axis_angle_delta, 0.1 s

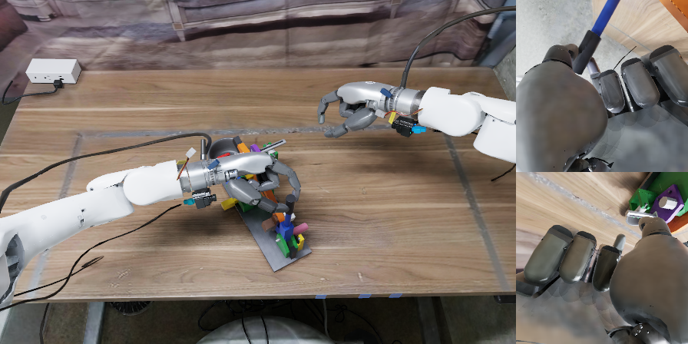R 624 -136 196, -9 51 -86, -97 -23 -3, 26, tips -42 -143 235, -40 -179 235, -14 -141 137, 7 -140 130, 21 -146 122. L 429 -43 201, -55 -66 -51, 76 -65 1, 17, tips -56 157 217, -57 183 218, -25 149 131, -6 151 126, 10 156 118. Camera 37 28 877, 57 -1 -82, -3 -100 0

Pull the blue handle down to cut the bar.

right position: 0.0 0.0 0.0; gripper: 2.8; thumb: 0.0 -0.1 0.0; middle: 0.0 0.0 0.0; ring: 0.0 0.0 0.0; little: 0.0 0.0 0.0
left position: 0.2 0.0 -0.1; rotation: -0.70 0.72 -0.06 0.7; gripper: 0.0; thumb: 0.0 0.0 0.0
